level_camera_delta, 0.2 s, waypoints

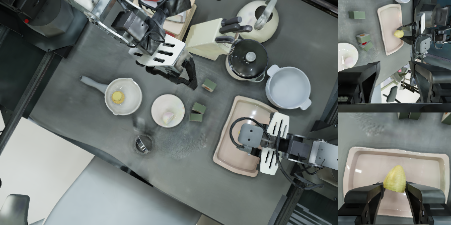R 234 672 -43, -30 95 8, 28 0 96, 31. L 34 489 87, 63 67 -39, 58 -74 -35, 47. Camera 725, 0 100 5, 100 0 0

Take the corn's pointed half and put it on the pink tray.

R512517496499499494485 L500500500500500500501
